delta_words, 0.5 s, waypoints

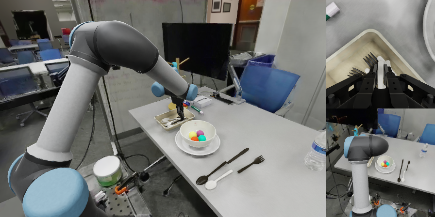R 89 539 847, 21 98 -4, -16 0 -99, 10. Camera 575, -3 49 87, 100 5 0

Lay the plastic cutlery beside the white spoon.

R left 5 up 65 near 10 ccw 13 tipleft 3 close 10
